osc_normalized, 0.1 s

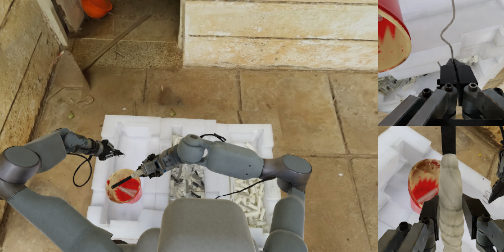R 351 230 392, -8 70 -71, 79 48 38, 25. L 471 341 288, 18 -58 -80, 97 -2 23, 2. Camera -16 37 1503, 47 0 -88, 4 -100 2

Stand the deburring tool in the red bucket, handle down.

[-0.018, 0.040, 0.034, 0.021, 0.021, -0.022, 1.00, -0.034, -0.009, -0.015, 0.009, -0.031, -0.028, 1.00]
